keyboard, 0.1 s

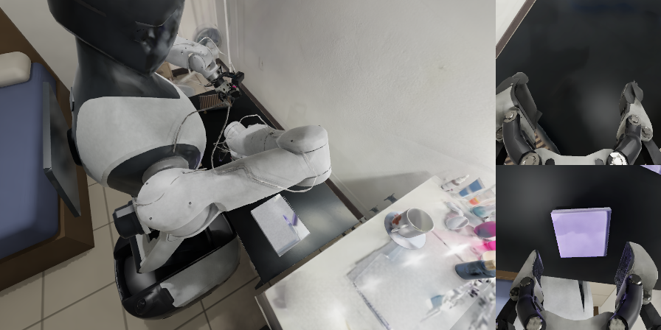R -23 765 479, 0 100 1, 65 1 -76, 89. L -62 653 841, 58 79 -22, -38 2 -92, 95. Camera 787, 1 82 57, 100 -1 0

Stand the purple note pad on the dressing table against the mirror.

R> d1 r2 w1 L> d1 s2
